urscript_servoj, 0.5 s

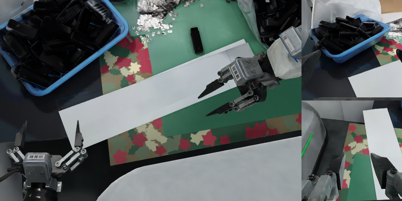R joints -20 14 -31 117 38 -9 -61, 276 -105 152, -16 75 -65, 98 19 -2, 39. L joints 131 -69 -35 -139 -12 -6 -4, 299 204 150, 95 -16 -26, -17 -98 -1, 101. Camera 91 43 923, 27 -5 -96, -18 -98 0
servoj([-0.3486, 0.2379, -0.5486, 2.0505, 0.6701, -0.1591, -1.0686]) # right
rq_move(156) # right
servoj([2.2891, -1.2034, -0.6024, -2.4275, -0.2127, -0.0977, -0.0654]) # left
rq_move(0) # left

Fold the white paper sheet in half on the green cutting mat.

servoj([-0.3628, 0.1965, -0.5416, 2.0991, 0.6760, -0.1345, -1.0531]) # right
rq_move(155) # right
